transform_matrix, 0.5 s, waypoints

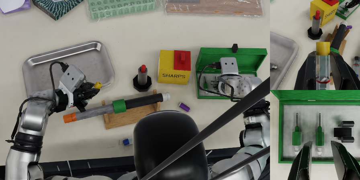R 360 -263 41, 53 -6 -85, -11 -99 0, 26. L 319 145 173, 45 -76 -48, -83 -55 9, 18. Camera -104 74 908, 48 -5 -87, -11 -99 0
right matrix: 0.842 -0.113 0.528 0.360 -0.096 -0.994 -0.060 -0.263 0.531 0.000 -0.847 0.041; gripper: 0.026
left matrix: 0.332 -0.831 0.446 0.319 -0.356 -0.548 -0.757 0.145 0.874 0.093 -0.478 0.173; gripper: 0.018

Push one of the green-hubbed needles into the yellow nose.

right matrix: 0.837 -0.119 0.534 0.375 -0.101 -0.993 -0.063 -0.265 0.538 -0.001 -0.843 0.019; gripper: 0.027
left matrix: 0.331 -0.832 0.445 0.319 -0.356 -0.547 -0.758 0.145 0.874 0.093 -0.477 0.173; gripper: 0.000
